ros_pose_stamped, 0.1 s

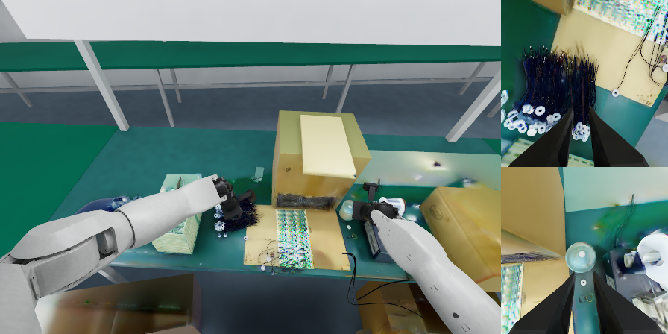R 649 -364 110, 62 -8 -78, -16 -99 -3, 29. L 642 119 72, 9 -25 -96, -94 -33 -1, 24. Base. Camera 157 59 871, 69 0 -73, 1 -100 0
right_pose: {position: {x: 0.6492, y: -0.3642, z: 0.1098}, orientation: {x: 0.940, y: -0.081, z: 0.332, w: 0.014}}
right_gripper: {position: 0.0289}
left_pose: {position: {x: 0.6424, y: 0.1193, z: 0.0725}, orientation: {x: 0.809, y: -0.573, z: 0.111, w: 0.075}}
left_gripper: {position: 0.0239}
base: {forward: 0.0000, left: 0.0000, turn_left: 0.000}

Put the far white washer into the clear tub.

right_pose: {position: {x: 0.6095, y: -0.3437, z: 0.0722}, orientation: {x: 0.947, y: -0.095, z: 0.306, w: 0.001}}
right_gripper: {position: 0.0324}
left_pose: {position: {x: 0.6425, y: 0.1193, z: 0.0727}, orientation: {x: 0.809, y: -0.573, z: 0.111, w: 0.075}}
base: {forward: -0.0001, left: 0.0001, turn_left: 0.000}
